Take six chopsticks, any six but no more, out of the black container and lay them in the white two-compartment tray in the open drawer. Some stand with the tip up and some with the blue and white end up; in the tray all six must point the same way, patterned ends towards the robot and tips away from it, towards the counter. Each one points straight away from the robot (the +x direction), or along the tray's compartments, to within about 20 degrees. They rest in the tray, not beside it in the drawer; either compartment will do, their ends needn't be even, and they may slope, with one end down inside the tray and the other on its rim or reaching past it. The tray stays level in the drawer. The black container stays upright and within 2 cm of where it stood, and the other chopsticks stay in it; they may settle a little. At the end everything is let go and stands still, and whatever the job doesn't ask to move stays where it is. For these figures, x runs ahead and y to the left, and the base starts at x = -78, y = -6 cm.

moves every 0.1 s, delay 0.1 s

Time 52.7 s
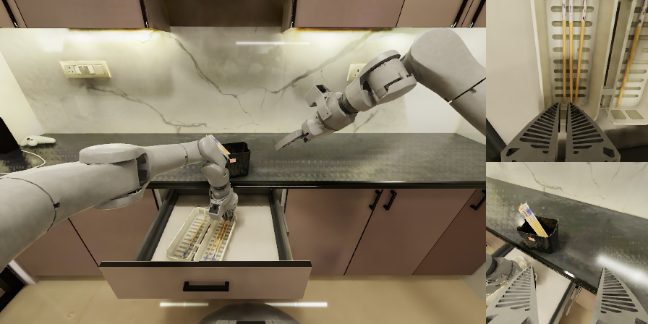C530 R543574411466571561587500549119e611547307 L485664407507597525403501525012e443538325 E500530

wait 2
L499487497
L499475494
L497463496503497495500
L493456498506494490500
L484456504510489483500
L479457509514486476500
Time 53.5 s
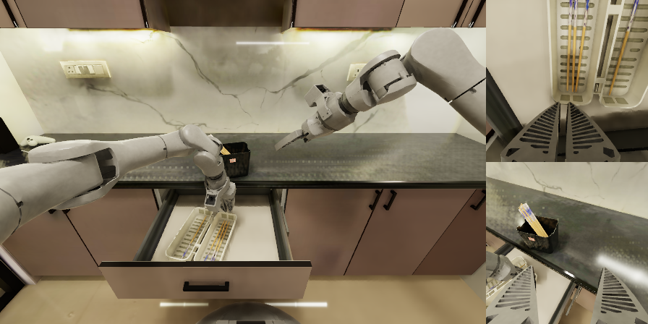C530 R543574411466571561587500549119e611547307 L485646407515593532403509521012e424536319 E500530

L470454506518485472500
L464451502521486471500
L460453504525488475500
L460456508527489478500
L467459515527489479500
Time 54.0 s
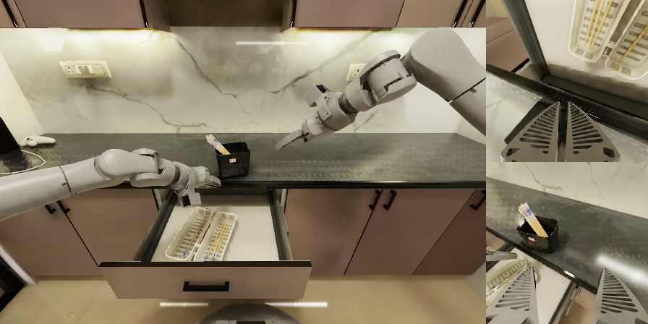C530 R543574411466571561587500549119e611547307 L474617413544557569414549514012e391540291 E500530

L470462523527488479500
L477462530526488478500
L480464534525488478500
L488469536521489481500e529555515
L494475536517491483500e535551519
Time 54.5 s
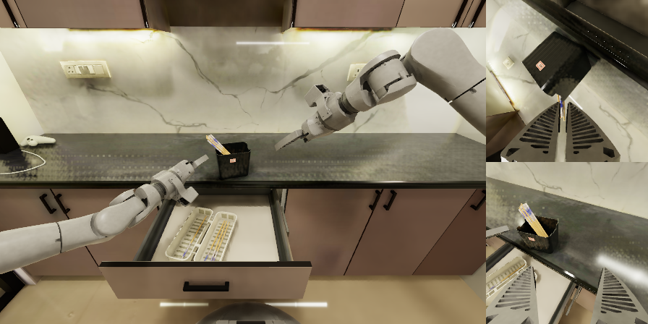C530 R543574411466571561587500549119e611547307 L461594428538501592432568527012e391553285 E500530

L504492529508495489500
L509497528502498495500
L505492518
L502495507
L500499501
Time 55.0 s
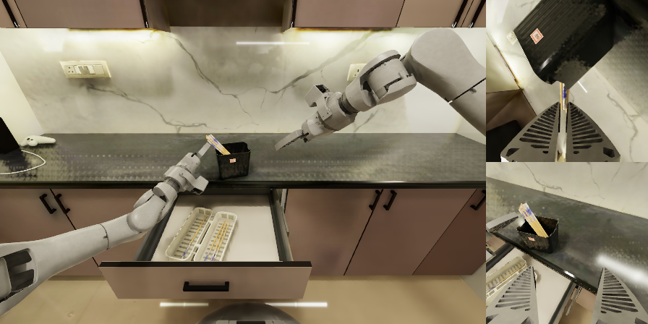C530 R543574411466571561587500549119e611547307 L462589440532486594439573532012e402565293 E500530

hold
hold
L501499504
L502498509
L503497511
L504496512
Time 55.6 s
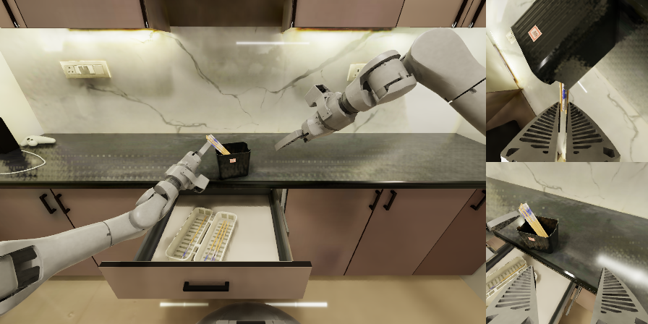C530 R543574411466571561587500549119e611547307 L462589443532486594439573532012e403565294 E500530

L503497508
L502498505
L501500502500500499488
L501500500500500499488
hold
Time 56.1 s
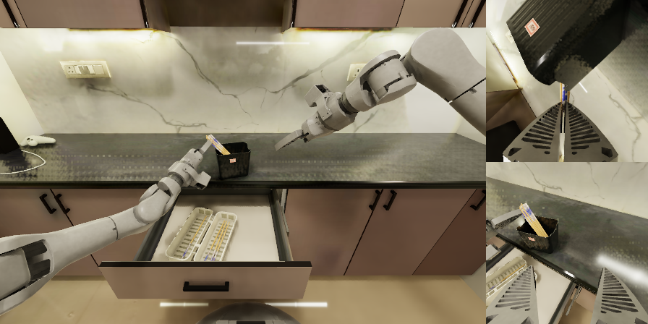C530 R543574411466571561587500549119e611547307 L464588446532485594440573532004e405565296 E500530

hold
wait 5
L491490502
L484481503
L475470505
L472466506
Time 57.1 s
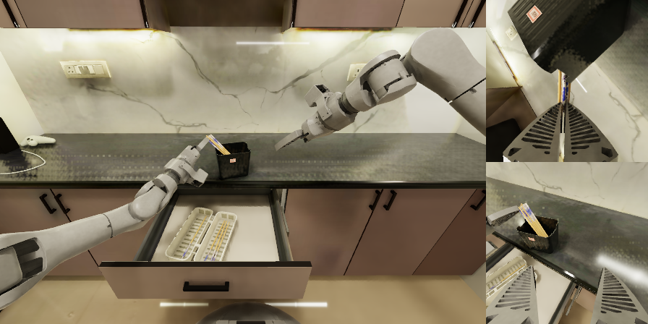C530 R543574411466571561587500549119e611547307 L460584446532486594441574531004e402562295 E500530

L473459506
L477455505
L489447503
L500442500
L511438496500503500496
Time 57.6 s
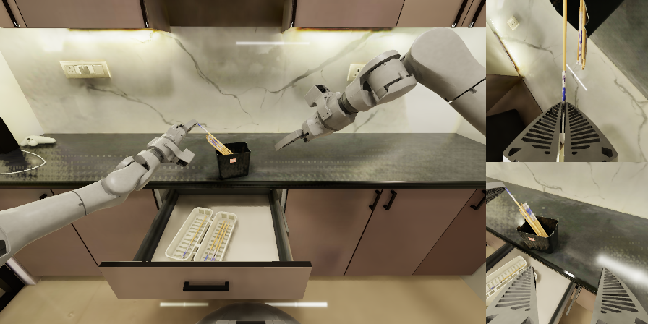C530 R543574411466571561587500549119e611547307 L450563448531486594440574531004e394551292 E500530

L516437493499506499496
L517459485494515496496
L518482478488523494496
L513504475485524493496
L511510474484523492496
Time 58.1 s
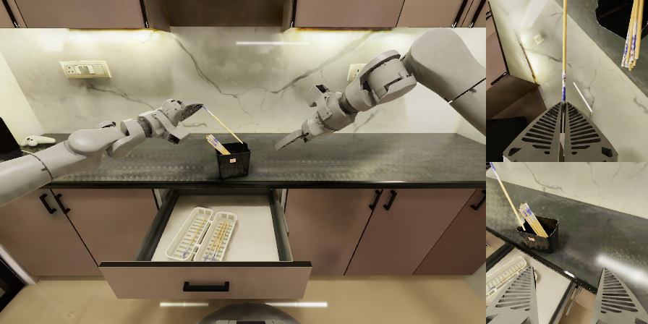C530 R543574411466571561587500549119e611547307 L460547441553495585455583533004e389538289 E500530

L513522471481521491496
L516524469480520490496
L520532465476519489496
L522535462472518488496
L522534462473515489496
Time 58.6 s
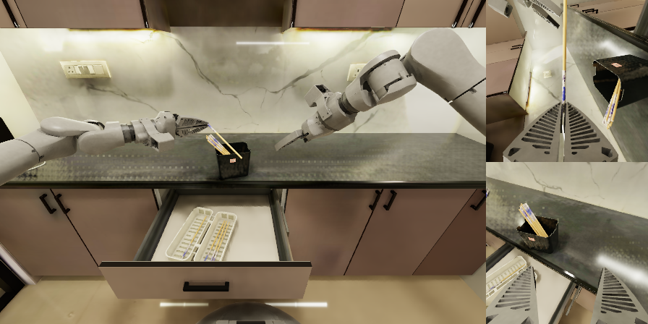C530 R543574411466571561587500549119e611547307 L467563425580511559481598508004e393534296 E500530

L522531465474512490496
L519530469476508492496
L517527471477505494496
L515529471476503495496
L513531471475502496496
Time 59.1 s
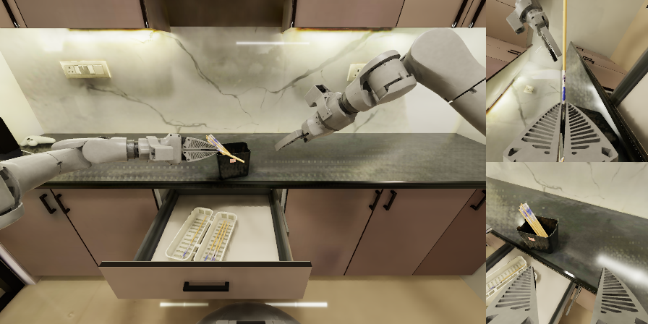C530 R543574411466571561587500549119e611547307 L478580408591519538496593464004e401537306 E500530

L514535467471500496496
L515539463466498497496
L512541460463495498496e476497471
L510540461462492500496e477495471
L507544460461490502496
